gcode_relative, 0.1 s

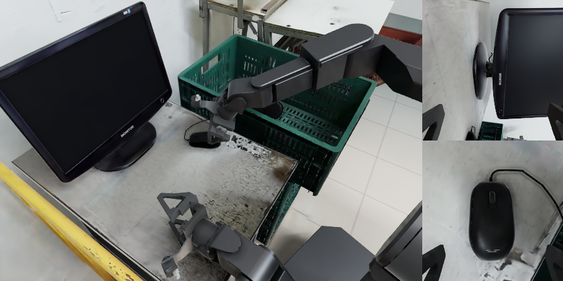R 551 120 68, 35 22 -91, 69 -71 9, 94. L 385 390 113, 96 24 -17, 16 4 99, 99. Camera 101 502 677, 51 -43 -75, -64 -77 0

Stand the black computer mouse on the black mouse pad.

T1 G91 G1 X1.0 Y2.5 Z-10.3 A0.1 B0.0 C-0.2 S93.5
T2 G91 G1 X0.0 Y0.0 Z0.0 A0.0 B0.0 C0.0 S99.6
